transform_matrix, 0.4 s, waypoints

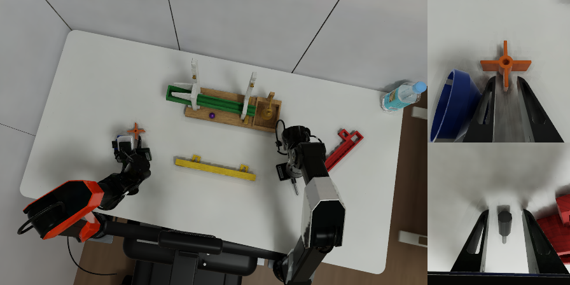R 294 -274 16, -10 -13 -99, 43 -90 8, 32. L 296 249 26, 83 24 -50, 27 -96 -1, 23. Camera 163 -35 1047, 17 3 -98, 21 -98 1
right matrix: 0.898 0.428 -0.099 0.294 0.415 -0.900 -0.133 -0.274 -0.146 0.079 -0.986 0.016; gripper: 0.032
left matrix: 0.483 0.272 0.832 0.296 0.132 -0.962 0.238 0.249 0.865 -0.005 -0.501 0.026; gripper: 0.023

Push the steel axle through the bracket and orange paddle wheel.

right gripper: 0.000
left matrix: 0.477 0.272 0.836 0.296 0.136 -0.962 0.236 0.249 0.869 0.001 -0.495 0.026; gripper: 0.000
